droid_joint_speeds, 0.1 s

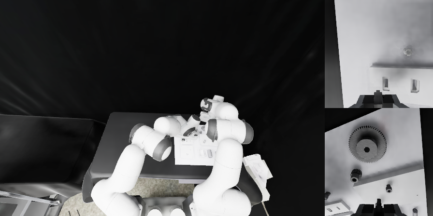R joints -10 41 -8 -90 8 100 46, 561 -398 103, -48 19 -85, -37 -93 0, 10. L joints -34 42 -10 -98 15 125 -4, 463 -164 52, -11 23 -97, -7 -97 -22, 8. Camera -77 38 1089, 66 -2 -75, -2 -100 1

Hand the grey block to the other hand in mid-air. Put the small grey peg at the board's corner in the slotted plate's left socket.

[0.00, 0.00, 0.00, 0.00, 0.00, 0.01, 0.00, 1.00, -0.01, 0.04, 0.00, 0.01, 0.01, 0.02, -0.01, 1.00]
